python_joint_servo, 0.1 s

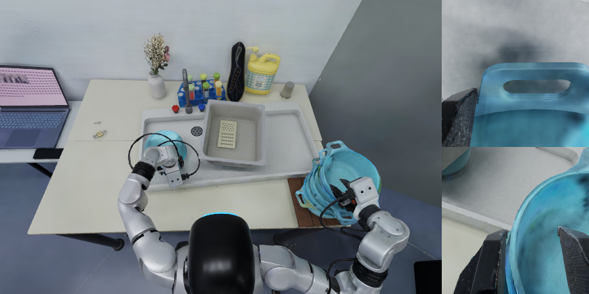R joints 35 -71 -94 -17 38 63 73, 191 -353 293, 85 18 -49, 33 -92 23, 28. L joints -82 46 -70 41 26 -51 -70, 356 166 61, 15 8 -98, -32 95 3, 69. Camera -21 27 868, 51 -7 -86, -4 -100 5
right.servo_j([0.612, -1.235, -1.645, -0.291, 0.665, 1.100, 1.275])
right.gripper.move(0.028)
left.servo_j([-1.439, 0.811, -1.214, 0.718, 0.453, -0.895, -1.230])
left.gripper.move(0.069)

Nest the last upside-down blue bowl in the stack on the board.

right.servo_j([0.610, -1.241, -1.652, -0.288, 0.666, 1.089, 1.276])
left.servo_j([-1.393, 1.004, -1.176, 0.372, 0.399, -0.906, -1.263])
left.gripper.move(0.030)
